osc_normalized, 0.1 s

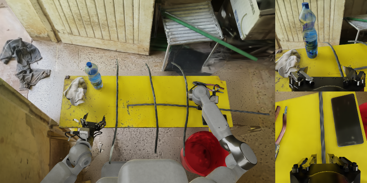R 526 -424 49, 13 -27 -95, -98 12 -17, 26. L 422 211 220, 81 -11 -57, -13 -99 0, 88. Camera 68 9 1407, 38 -2 -92, -1 -100 2

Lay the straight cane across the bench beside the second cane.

[0.001, 0.019, 0.000, 0.000, 0.000, 0.000, 0.40, 0.000, 0.000, 0.000, 0.000, 0.000, 0.000, -1.00]
